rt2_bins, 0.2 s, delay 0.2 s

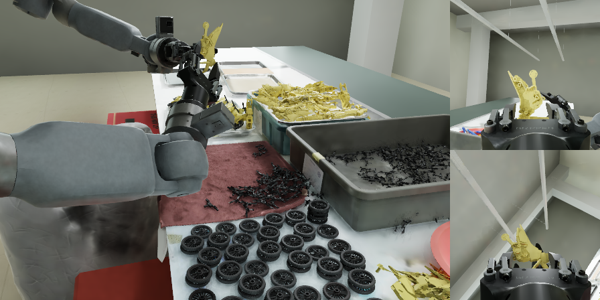R 580 90 294, 32 84 44, 60 18 -78, 57. L 575 104 300, 31 -94 15, -95 -31 6, 50. Camera 453 -701 421, 19 90 -39, 98 -20 0

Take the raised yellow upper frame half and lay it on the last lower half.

0 128 128 128 128 128 128 132 124 137 127 128 128 128 130
